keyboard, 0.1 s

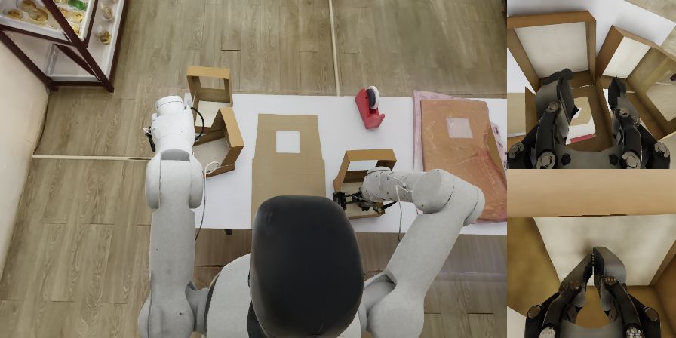R 406 1237 299, 0 100 0, -4 1 100, 0. L -233 1061 512, -2 97 25, -30 -24 92, 39. Camera 1252, 0 94 33, 100 0 0

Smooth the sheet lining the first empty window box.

R> a1 w1
